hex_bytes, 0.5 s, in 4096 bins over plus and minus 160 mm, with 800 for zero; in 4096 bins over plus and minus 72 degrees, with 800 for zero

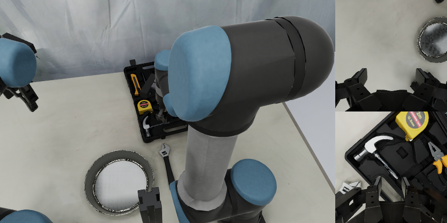R -2 802 593, -1 100 4, 39 -3 92, 37. L -391 547 449, 0 100 -3, 87 -1 -49, 85. Camera 883, 0 80 61, 100 -1 0

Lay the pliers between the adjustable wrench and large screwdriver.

890A938207D78134D890A800800800800800800005
